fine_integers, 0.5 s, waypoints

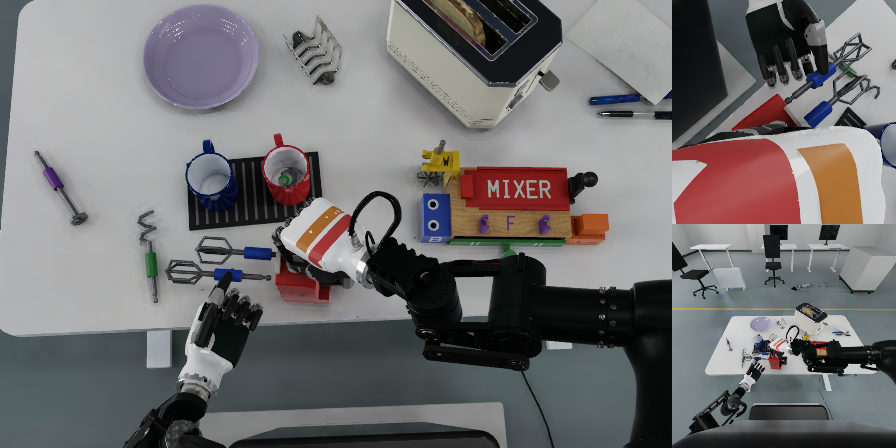R 363 91 155, -18 52 -83, 69 67 27, 0, tips -48 117 191, -56 143 210, -55 106 159, -75 108 152, -96 111 146. L 358 178 126, 90 -8 42, 41 -6 -91, 14, tips 35 117 187, 39 166 195, 42 129 142, 58 138 132, 77 146 123. Camera 166 35 1075, 26 -1 -97, -3 -100 0
36283,9063,15464,-9553,-25209,-6204,0,-4819,11724,19129,-5585,14313,21050,-5458,10640,15874,-7506,10781,15179,-9553,11128,14585,35773,17828,12569,-8716,9254,-14813,1439,3468,11747,18738,3899,16612,19539,4231,12892,14202,5753,13795,13198,7704,14567,12296

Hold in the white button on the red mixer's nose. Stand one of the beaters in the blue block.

36306,8799,15178,-9650,-25213,-6082,0,-4815,11734,19124,-5585,14315,21050,-5457,10640,15873,-7506,10781,15179,-9553,11128,14585,35778,18299,12587,-8694,9290,-14799,70,3467,11728,18742,3900,16617,19540,4231,12892,14202,5750,13794,13193,7704,14567,12296
